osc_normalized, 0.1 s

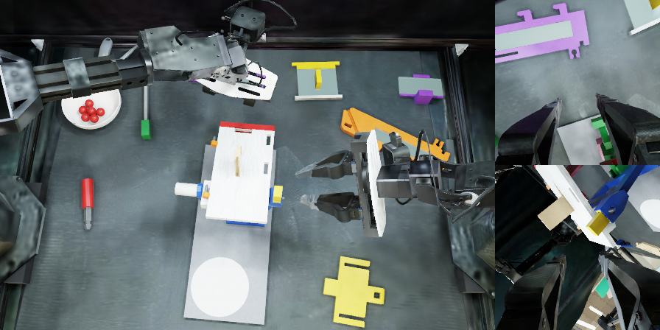R 38 -96 207, 13 89 -44, -71 -23 -67, 34. L 247 15 104, 28 -11 -95, -32 -95 1, 36. Camera -173 -23 868, 35 2 -94, 2 -100 -1

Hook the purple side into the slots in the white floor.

[0.002, -0.023, 0.039, -0.021, -0.184, 0.123, -0.17, 0.037, -0.024, -0.075, 0.016, 0.023, 0.034, -0.24]
